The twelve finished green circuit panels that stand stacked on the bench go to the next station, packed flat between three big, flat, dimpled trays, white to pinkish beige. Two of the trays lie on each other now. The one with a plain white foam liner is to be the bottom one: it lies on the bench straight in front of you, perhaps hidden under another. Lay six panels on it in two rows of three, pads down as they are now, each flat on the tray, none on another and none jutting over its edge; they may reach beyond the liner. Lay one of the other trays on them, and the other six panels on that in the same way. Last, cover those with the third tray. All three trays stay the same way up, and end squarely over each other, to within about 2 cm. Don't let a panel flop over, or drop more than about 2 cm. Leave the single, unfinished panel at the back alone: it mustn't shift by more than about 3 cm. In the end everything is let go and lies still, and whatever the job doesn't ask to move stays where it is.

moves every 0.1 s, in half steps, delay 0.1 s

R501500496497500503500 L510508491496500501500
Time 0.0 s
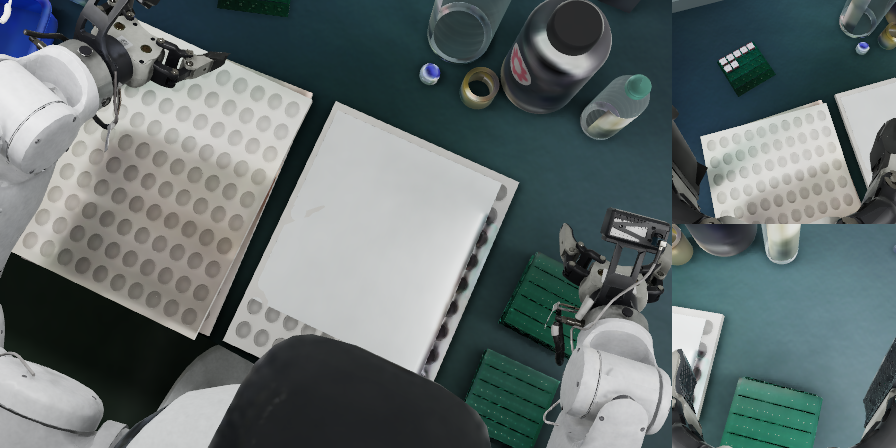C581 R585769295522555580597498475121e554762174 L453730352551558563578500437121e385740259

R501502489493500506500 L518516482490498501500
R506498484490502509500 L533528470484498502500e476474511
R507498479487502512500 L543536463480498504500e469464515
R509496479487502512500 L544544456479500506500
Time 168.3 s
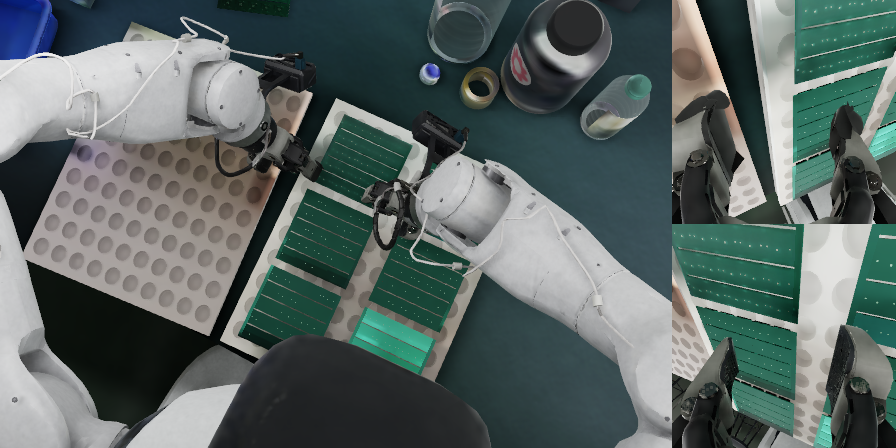C581 R509797308465592520584540462069e579698245 L478797322534592483583462460070e408683303

R441500504501500502508 L430502510498500501508
R441498504501500502511 L429502512500498500511
R439498505501500502508 L429500512500498500508e448504477
R439500505501500502512 L430500510500500500511e450506477
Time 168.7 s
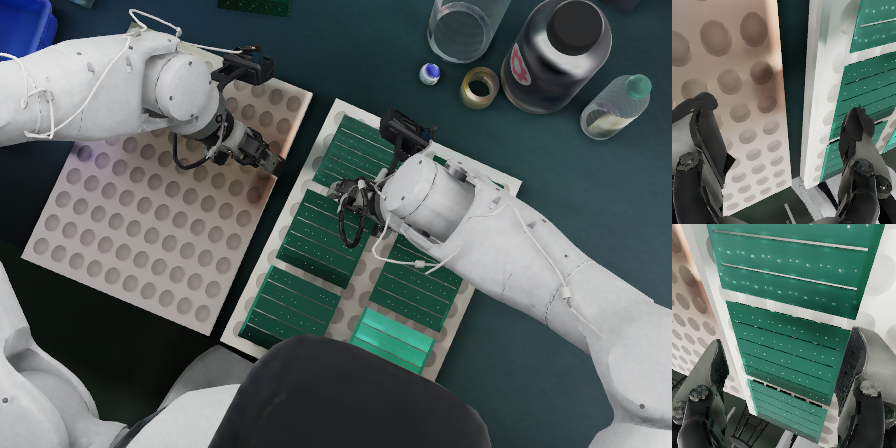C581 R498797308465591520583540462082e573701248 L464797324534592482583462460083e399682300

R439500505501500502508 L434500510499500498508
R439500505501500502511 L430502511499498498511
R439498505502500501508 L427502515500498500508
R438498503502500501512 L429500512500498500512
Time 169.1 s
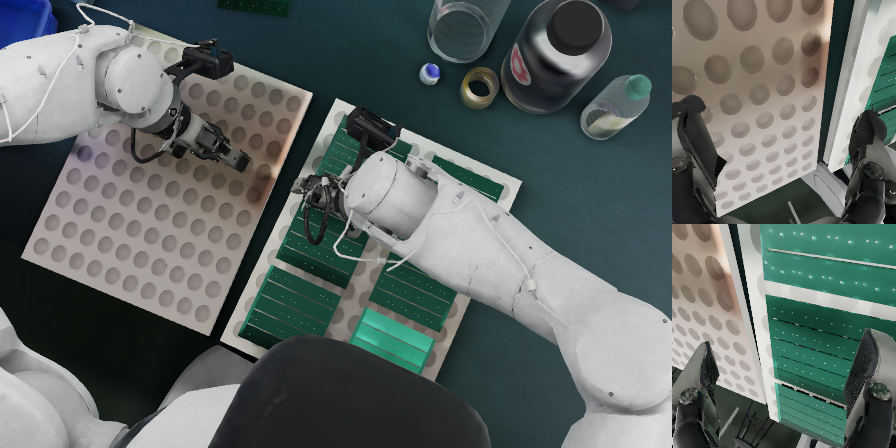C581 R487797309464591521583541462096e566703251 L450797326536592482583460461097e390682295

R438500503501500502508 L429500514500500500508
R440500502501500502512 L429502512500500500511
R441500504501500502508 L429502514500498500508
R439498505501500502511e450500514 L427500513500498500511
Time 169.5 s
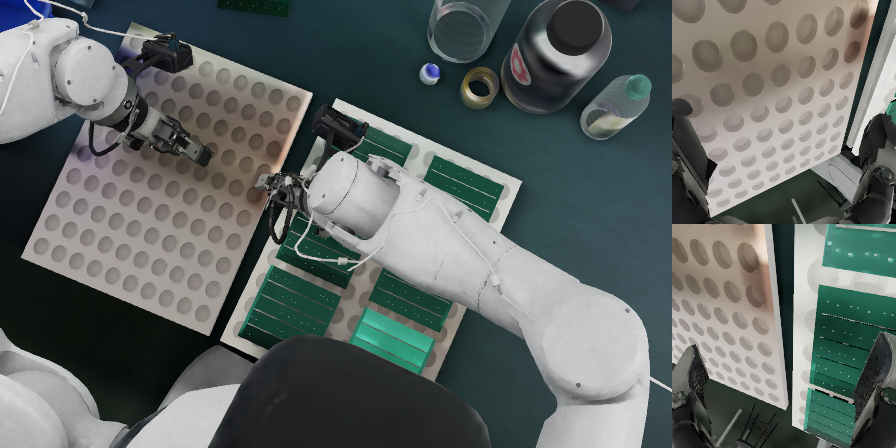C581 R475797310464591521583542462110e558705254 L437796328537591481582459461111e384683291

R439498505501500502508e449498512 L427500513500498500508
R443500506502498499507 L429502512500498500507
R447502505 L430502511
R463502500 L454504507
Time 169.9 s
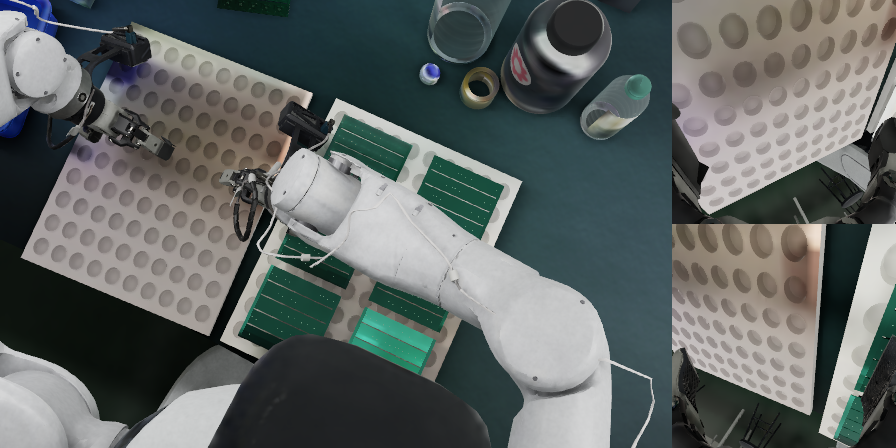C581 R465797311463590521583542463118e550706255 L425796330537591481582458461119e380683288

R467500501 L462504505
R468500505501502502500 L462504505
R465498502 L457504504
R473500501 L465504502e491512492
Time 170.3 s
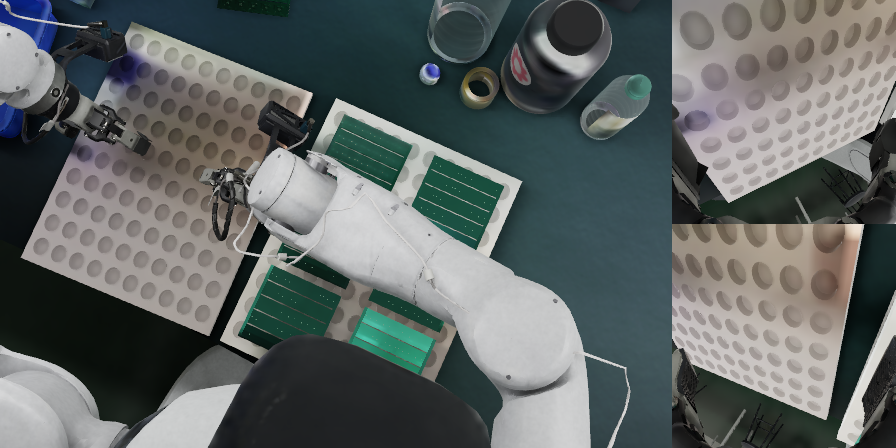C581 R459797311463590522582543462119e544707256 L417796332537591482582458461120e378684287

R478500502 L471504502
R479500500 L480504502
R483500499 L482504501
R485500500 L484502501
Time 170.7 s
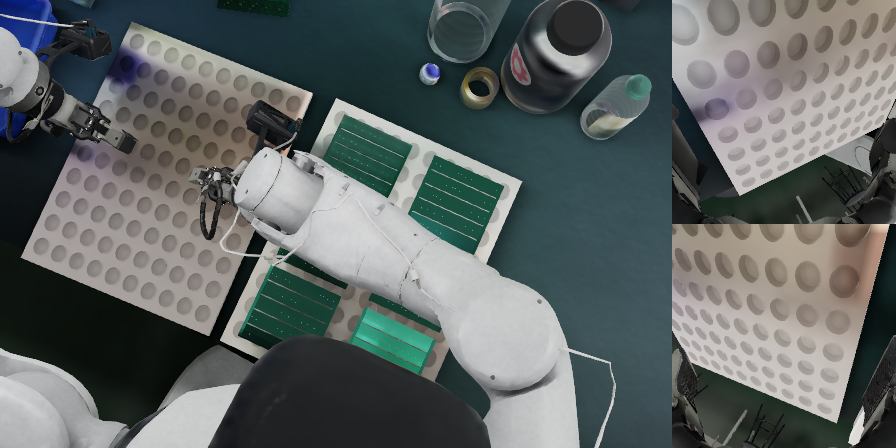C581 R455797311463590522582543462119e540708256 L412796332537591482582459461120e377685285

R486500502 L484502501
R485500500 L484502501
R485500500 L484504501
R489500499 L489504499
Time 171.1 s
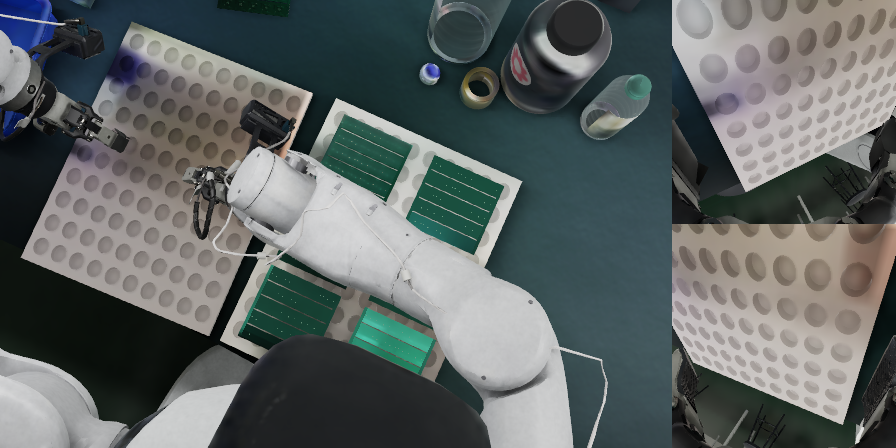C581 R453797312463590522582543462119e539708256 L409796333537591482582459461120e377685285

R494500500 L493504498
L497502497
L497502497
R496500499 L497502497
R496500499 L498502499
hold
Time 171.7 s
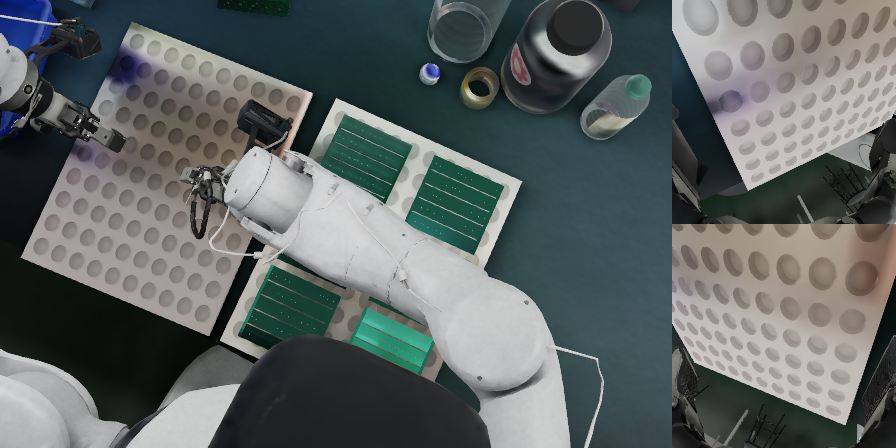C581 R453797312463590522582543462119e538709255 L409796333537591482582459461120e377685285

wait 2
R504508505501498502500 L501510498500498500500
R510514512501496502500 L507520494499496498500
R513532511499494498500 L507534496498494501500
R509542508499492498500 L503542497498492501500
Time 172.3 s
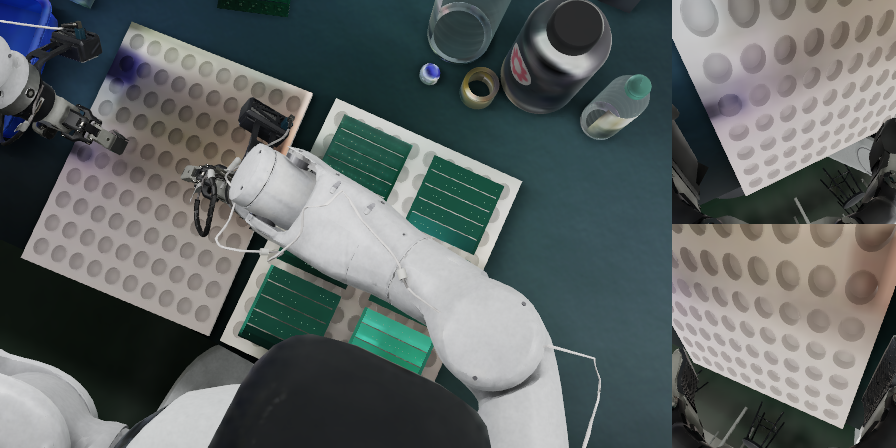C581 R453800313461590521583544465119e536710255 L409800332538591482583458464120e378687286

R504544501 L501542498
R504538501 L499538496
R502528499 L502526499
R502518499e500526492 L502516501
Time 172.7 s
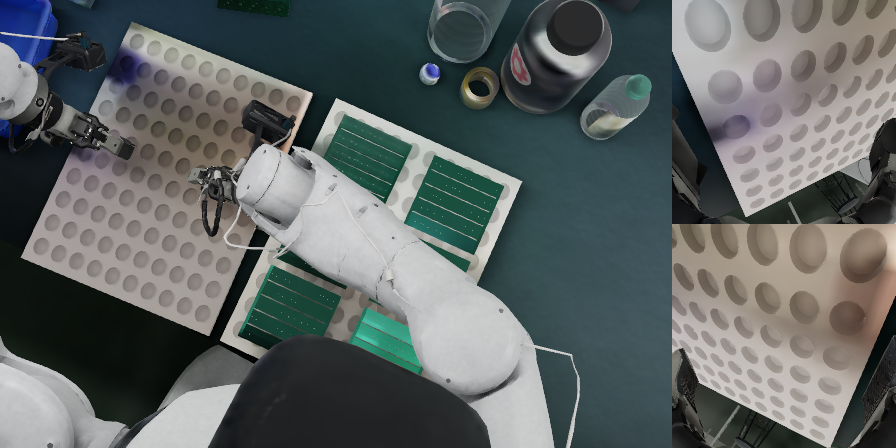C581 R454806313461590520583544467119e533713254 L409807332538591483584458466120e381690289

R494510502e493522491 L513506501
R484504502 L522502496
R485500506 L523498493
R485500506 L520496496
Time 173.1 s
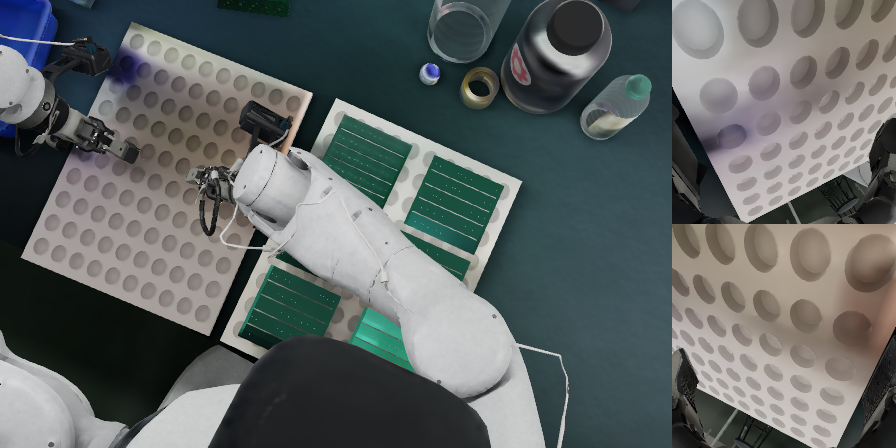C581 R452808314461590519584543466120e531716253 L411809331537591483585459466120e382690290

R490496503 L515492500
R492490502 L512490499
R494476502 L512476499
R494462502e523494506 L512464499
